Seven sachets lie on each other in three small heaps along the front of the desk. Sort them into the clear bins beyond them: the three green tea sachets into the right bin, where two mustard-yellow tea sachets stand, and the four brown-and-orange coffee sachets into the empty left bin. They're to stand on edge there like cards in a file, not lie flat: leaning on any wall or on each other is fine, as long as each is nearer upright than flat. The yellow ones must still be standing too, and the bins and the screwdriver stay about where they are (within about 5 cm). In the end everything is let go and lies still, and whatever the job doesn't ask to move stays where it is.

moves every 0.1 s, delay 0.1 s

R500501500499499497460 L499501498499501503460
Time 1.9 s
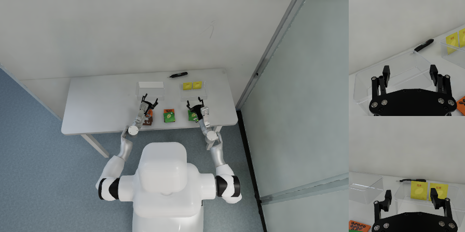C562 R528772425466491594594495534068e575783286 L463778434538496592591521463068e407781298

R500502499498498494460 L498501496497501505460
R501501498496497489460 L495502493495503511460
R501502497494495485464 L495503490494504515463
R501501497494494483476 L492501489494504517475
R501502497494494482492 L493500488493505518491
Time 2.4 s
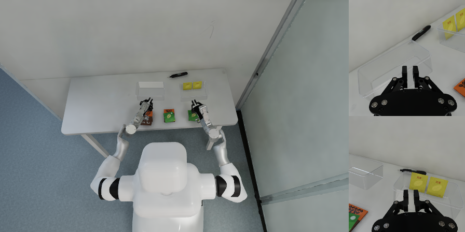C562 R529775424461505592590482540004e581780288 L461780431542512590584532457005e401778298

R501502497494494482500 L492500489493505518500
R501501498494494483500 L492499490493505518500
R501501498494494483500 L492500489493505518500
R501502498494494482500 L492499489494505518500
R501502497494494482500 L493500489493505518500
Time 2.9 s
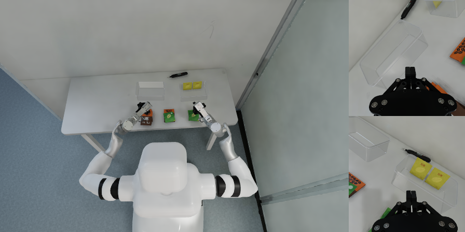C562 R530779423457531585576461552000e593772295 L458782424541538582566549444000e390769302

R501501497494494482500 L493500490493505518500
R501501498494494482500 L492499491494505518500
R501502498494494482500 L491500490493505518500
R502502498494494482500 L492499490493505518500
R502502498493494482500 L492498491494505518500
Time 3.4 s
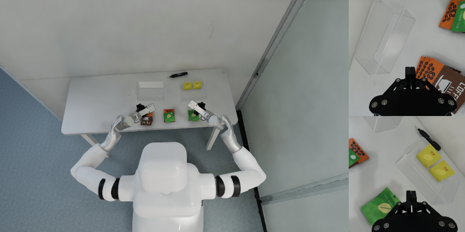C562 R531782420463555575554447566000e601762307 L454785418532563571543557430000e383758311

R503502499493495482500 L492499490494505518500
R503502500494495483500 L492500490493505517500
R502503499494494483500 L492499491493505517500
R503503499494494483500 L492499493494504517500
R502500500497497489500 L494498497497503511500
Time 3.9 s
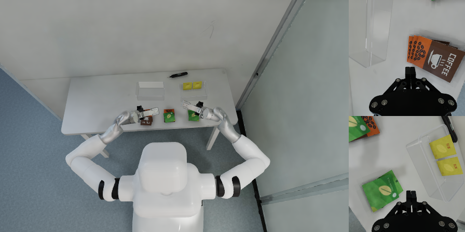C562 R532784419476574563529443577000e603750320 L450786411515580559518556419000e381745321

R502500500497498491500 L497498497497503508500
R501503498496497490500 L496500495496502509500
R501501500496496490500 L497499496497502510500
R501501500497497493500 L498499497498502507500
R502501500497497490500 L498499498498502506500
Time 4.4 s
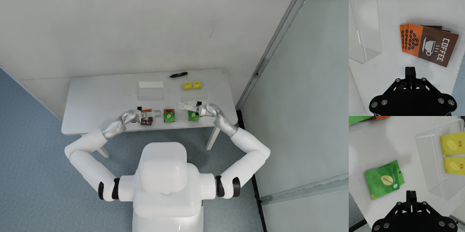C562 R533786418487581556514445582000e601741329 L448787409504585552505552415000e382736328

R502504498494496485500 L497500498497502506500
R501502499495496487500 L499499499499501504500e501484507
R501499502498497492500 Le499486504
R501500501499499496500 L499498501
Re500492503
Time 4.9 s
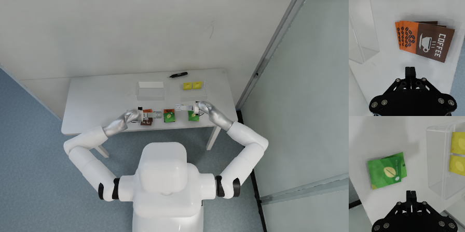C562 R534787417499587550500450587000e598734336 L447787408499587550500550413000e382731331

Re501493501
R502498501
R502499501
hold
hold
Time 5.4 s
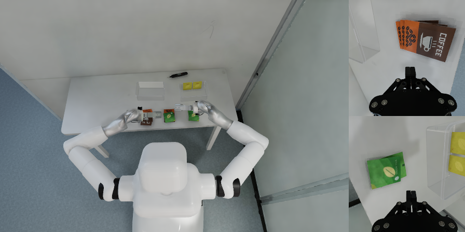C562 R534787417500587550499450587000e598733337 L447787408499586550500550414000e382730331

hold
hold
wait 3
R499504506499499500500 L501503506498500499500
R497508511497498500500 L502505513497499499500
R494514519495498500500 L505508524495499500500
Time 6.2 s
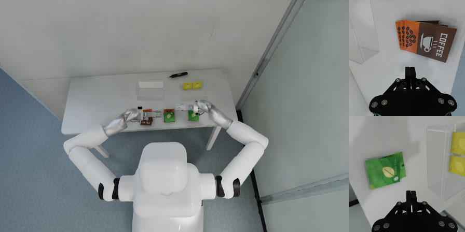C562 R534788419499587549499451587000e597732338 L447788409499587549500549413000e384730332

R493519526494498500500 L508511530492499500500
R495517522496498500500e482494515 L507509526494499500500e522489522
R498519517497499500500e486495511 L507510526494499500500e524487521
R500521515498499499500 L505511530494499501500
R497523511497499499500 L506511529494498500500
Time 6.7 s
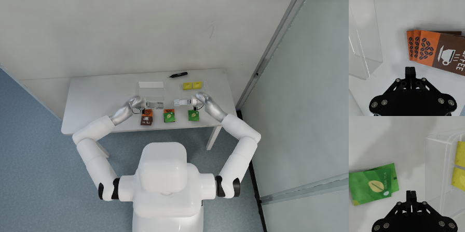C562 R532796429497590543496457590000e589732344 L449793422499592538502538408000e393728341

R497515505 L506507515496499500500
R498510501 L504509509
R499509500 L503512509498500500500e512495507
R498510499 L503514508e513494507
R498508499 L501509509499500501500
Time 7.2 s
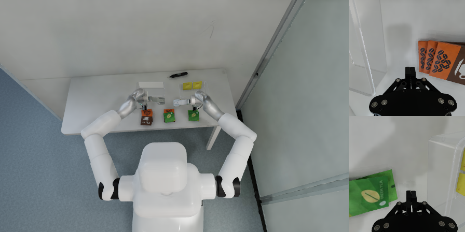C562 R532803432498591541495459591000e585734346 L451799430498595533504533406000e403727347

R498507499e500497501 L502508506
R498505499e500496501 L502506503
L502507501
L502508501
L502509500e504497502
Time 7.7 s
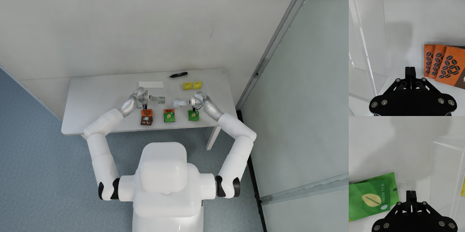C562 R532805432498591540495460591000e585734346 L451802433498595532504532405000e405727348

L502509500499500500500e504497502
L499504501
L501502501
hold
hold
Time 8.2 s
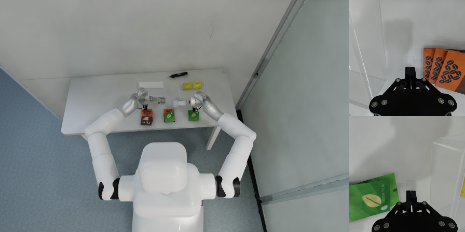C562 R531805432498591540495460591000e585734346 L451804433498595531505531405000e407727349

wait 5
R500502500 L500502500
R500504500 L500505500
R500508499 L500510500
R500512498 L500514500
R499514498 L500512500
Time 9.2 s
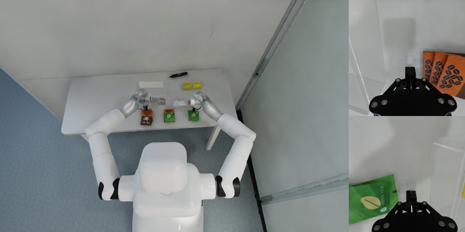C562 R531806432498591541495459591000e584734346 L451807433498595532504532405000e407728349

R500515499 L500508499
R500512498 L501504496497500499500
R500508498 L501501492494500499500
R500504495 L501500484491500499500
R501503490 L502499477489500500500
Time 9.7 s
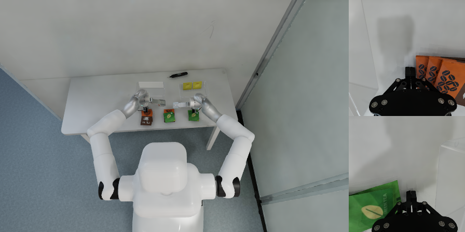C562 R531810432498591541495459591000e584737345 L451810430499597525504525403000e408729349

R502503481 L502499474492500500500e494488500
R502503474 L502499473496500500500e486488496
R501504470 L498499473
R501504469 L499499473
R501503470 L500499479
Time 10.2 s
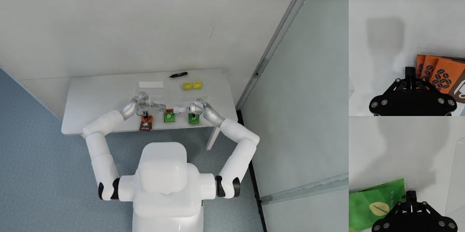C562 R532810422498591541495459591000e590737341 L452811416498599516504516401000e404725348

R501503470 L500499485
R501503477 L500493493502500499500
R501504484 L500487498504500499500e492488497
R501497491502500501500 L499480497509500500540e485486492
R501491495505500501500 L498475495513501501540
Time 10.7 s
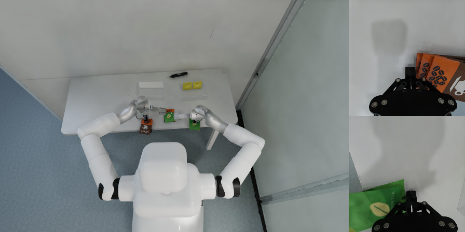C562 R532810412498591542495458591000e596737336 L453807411499598521504521402004e398724344

R500483493511500501532 L500480486514504499534
R500480488515500501532 L500485482516505498515
R499484479517499501525 L499490477516505499500
R499488474518499501507 L500492475516505499500
R499492469517499501500 L501493475516505498500
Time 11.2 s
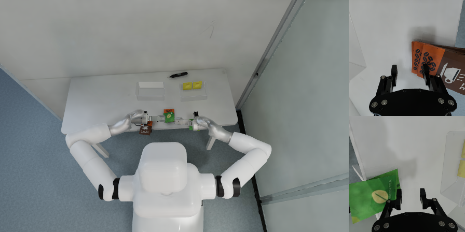C562 R533800407497574567496433574032e604741325 L453798404503586551496551414043e384725333

R499493469517499502500 L500494474515505498500
R500500464517499502500e511525456 L499493474515505499500
R501508460517500501500e508528450 L499493474516505499500
R501515456515500502500 L500498472515504499500
R502516457514500502500 L499502470514503499500
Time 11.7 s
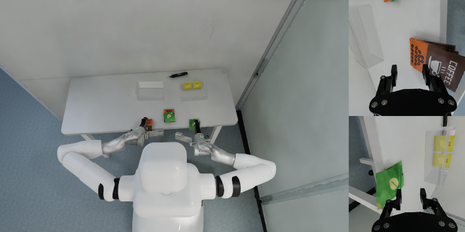C562 R533797394495548588497412548032e609750307 L454793394510567573491574433043e375731321

R503514471507500500500 L499504479508502499500
R502513481503500500500 L499509476507500498500
R502505488505501500500e497509478 L500507475512500498500
R501507488502501500500e497509479 L500513473507500499500
R501506493 L498512478505499499500
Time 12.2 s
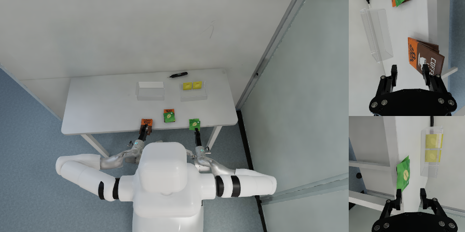C562 R533801383495534594498406534032e610756293 L455794383514549586491587451043e372740310

R501503498 L498508482506499499500
L498510483504499499500
L497508487504499500500
Re498503491 L498505490503499500500
Re498504489 L499505492502499500500
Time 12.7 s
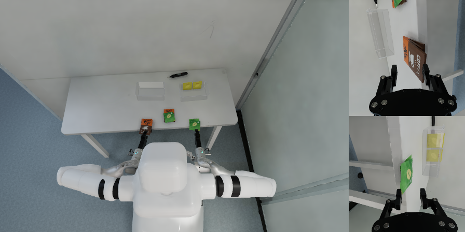C562 R533801382495534594498406534032e609757290 L455797376515540591493592461043e372748301

R501502498 L499504494503500500500
L499504493503500499500
L499504493502499499500
L498504494502499500500
Re498504489 L499502497
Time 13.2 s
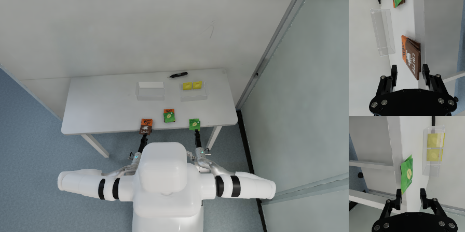C562 R534802382495534594498406534032e608758288 L455798372515534593494594466043e372751296

Re498504490
hold
hold
hold
hold
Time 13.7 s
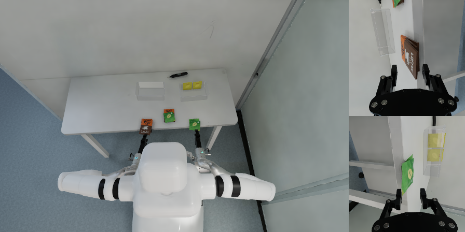C562 R534802381495535594498406535032e608759286 L455799372515534593494594467043e372751295

hold
hold
hold
hold
R500503501503500500500 L499502501502499500500
R500505501506500500500 L498505502504498500500
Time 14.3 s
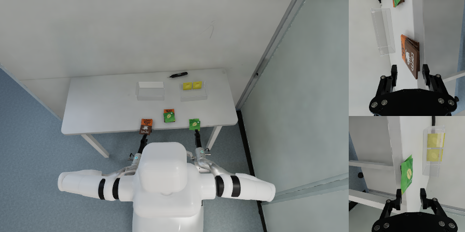C562 R533801382495533594498406533032e607760285 L455798372514533593494594467043e373752295

R501513501510502500500 L496512503509495499500
R500517502514503500500e474525471 L495517504513493498500
R500519503513503500500e471525473 L496522504512494498500
R503519506511503500500 L496520505511494499500
R503512513509502500500 L497514510508495499500e518522485
